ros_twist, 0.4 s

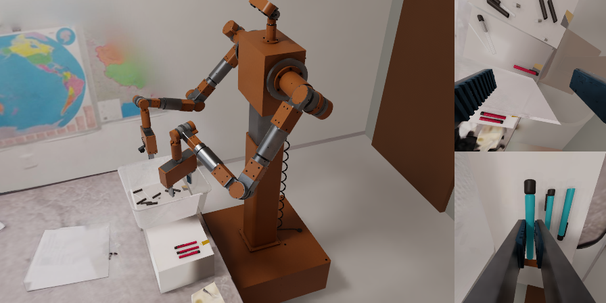R 492 -209 186, 0 17 -99, 1 -99 -17, 9. L 436 133 271, -6 -18 -98, -90 -42 13, 88. Base. Camera 730 1518 1408, -28 -78 -56, -94 34 0

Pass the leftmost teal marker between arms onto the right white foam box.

right_twist: {linear: {x: 0.000, y: 0.004, z: -0.037}, angular: {x: -0.07, y: 0.01, z: 0.00}}
right_gripper: {position: 0.000}
left_twist: {linear: {x: -0.023, y: 0.023, z: -0.193}, angular: {x: 0.56, y: -0.14, z: -0.76}}
left_gripper: {position: 0.088}
cmd_vel: {linear: {x: 0.000, y: 0.000}, angular: {z: 0.000}}
